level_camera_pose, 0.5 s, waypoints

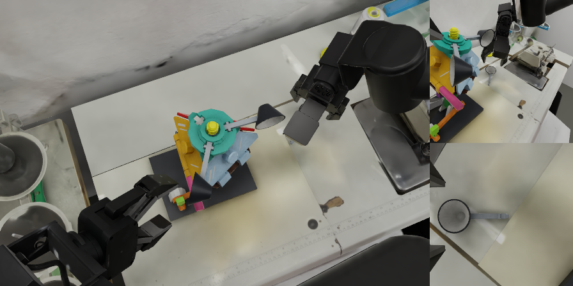R 211 735 356, 8 99 15, -84 -2 54, 68. L -69 532 107, 62 55 56, -17 79 -59, 68. Camera 799, 0 94 35, 100 0 0
R553684339508599515416498554068 L483633277562555556483579441068

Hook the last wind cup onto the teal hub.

R553696340507599516415498553069 L491640283558556559482580443069
